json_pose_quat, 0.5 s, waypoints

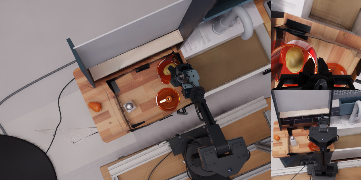R 270 -19 55, 6 5 -100, -94 -34 -8, 5. Camera 222 154 1029, 6 -3 -100, -37 -93 0
{"arm": {"position": [0.270, -0.019, 0.055], "rotation": [0.039, -0.819, 0.573, -0.011], "gripper": 0.005}}

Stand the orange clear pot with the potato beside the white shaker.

{"arm": {"position": [0.273, -0.019, 0.061], "rotation": [0.043, -0.818, 0.573, -0.019], "gripper": 0.000}}
